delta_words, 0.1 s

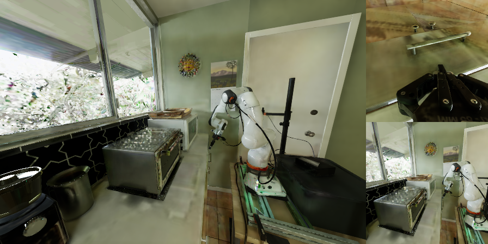R 278 532 1110, -50 85 -18, -27 -35 -90, 0. Camera 480, -1 20 98, 100 4 0

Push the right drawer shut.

R left 18 down 10 away 11 tipright 1 open 1
